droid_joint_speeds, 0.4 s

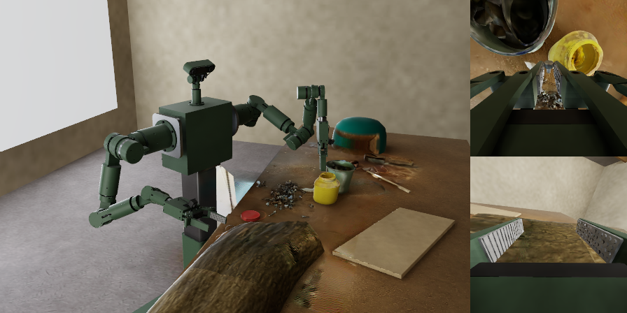R joints 86 -77 67 127 -30 -39 -153, 561 -401 131, 99 8 -7, 9 -99 14, 85. L joints -156 -91 121 -90 -42 135 -89, 553 301 133, 12 -5 -99, 61 -79 11, 17. Torso joints 357. Base. Camera 1445 -1315 841, -62 71 -34, 75 66 0

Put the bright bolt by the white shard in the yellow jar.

[0.00, 0.00, 0.00, 0.00, 0.00, 0.00, 0.00, 0.00, -0.31, -0.50, -0.29, 0.65, 0.61, 0.09, -0.01, 1.00, 0.000, 0.000, 0.000, -0.003]
